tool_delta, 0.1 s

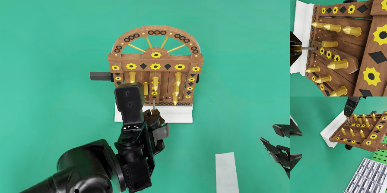R 261 648 280, -44 57 69, 73 -21 65, 33. L 18 721 368, 17 62 77, 97 -25 -2, 11. Camera 832, 0 86 50, 100 0 0

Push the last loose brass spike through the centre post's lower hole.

R500500500500500500501 L500501502501500500489
